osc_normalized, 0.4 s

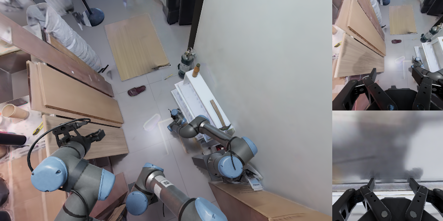R 572 -305 7, 3 -40 -92, 100 7 0, 87. L 376 335 1185, 48 2 -88, 0 -100 -2, 87. Camera 188 39 1847, 26 -9 -96, -33 -94 0

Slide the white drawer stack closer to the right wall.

[-0.002, -0.026, -0.002, -0.001, 0.001, -0.018, -1.00, 0.000, 0.000, 0.000, 0.000, 0.000, 0.000, -1.00]
